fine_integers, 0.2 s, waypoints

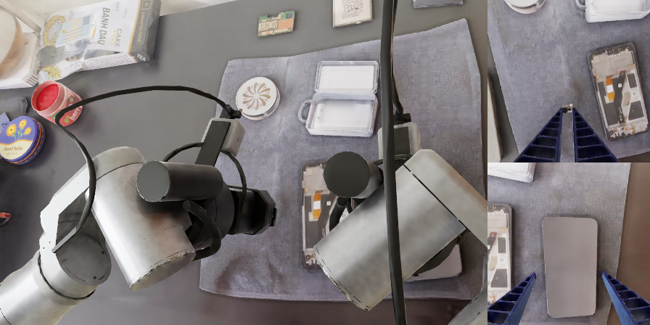R 313 -172 30, 34 3 -94, 8 -100 0, 94. L 331 43 50, 34 -8 -94, -19 -98 1, 15. Camera 134 -217 709, 35 37 -86, 7 -93 -37
31269,-17179,3003,-30773,-1208,-5359,9353,33147,4258,4950,30358,-2934,5398,1485

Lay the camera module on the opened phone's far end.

33111,-17789,4450,-30800,-822,-5482,7356,34577,2194,5022,30315,-3619,5502,0
